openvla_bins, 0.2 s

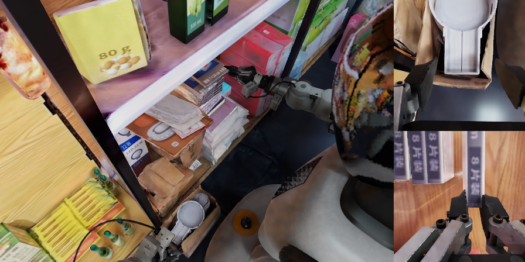R 106 -241 977, -89 -39 23, 3 -55 -84, 12. L -81 369 875, 32 5 95, 82 49 -30, 62. Camera 1118, 0 -53 -85

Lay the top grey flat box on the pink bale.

128 128 128 128 128 128 0 128 128 128 128 128 128 171
